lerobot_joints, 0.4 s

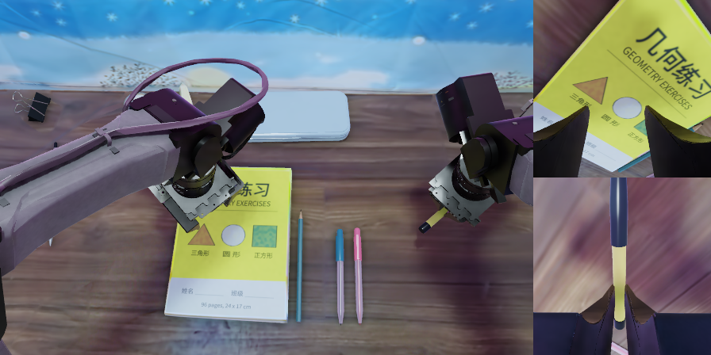R joints 14 95 65 -49 19 61, 309 -257 70, 25 -27 -93, -74 -67 0, 9. L joints -37 108 80 -60 -13 -81, 285 101 65, 18 16 -97, 70 -71 1, 52. Camera 38 -1 725, 42 2 -91, 6 -100 0
{"right_j1.pos": 14.1, "right_j2.pos": 95.2, "right_j3.pos": 64.8, "right_j4.pos": -49.3, "right_j5.pos": 18.5, "right_j6.pos": 60.5, "right_grip.pos": 10, "left_j1.pos": -37.0, "left_j2.pos": 108.0, "left_j3.pos": 80.5, "left_j4.pos": -59.5, "left_j5.pos": -13.4, "left_j6.pos": -81.3, "left_grip.pos": 59}

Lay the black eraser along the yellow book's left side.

{"right_j1.pos": 21.4, "right_j2.pos": 86.5, "right_j3.pos": 57.0, "right_j4.pos": -46.4, "right_j5.pos": 16.3, "right_j6.pos": 52.3, "right_grip.pos": 0, "left_j1.pos": -24.9, "left_j2.pos": 101.7, "left_j3.pos": 75.1, "left_j4.pos": -59.2, "left_j5.pos": -12.1, "left_j6.pos": -83.2, "left_grip.pos": 59}
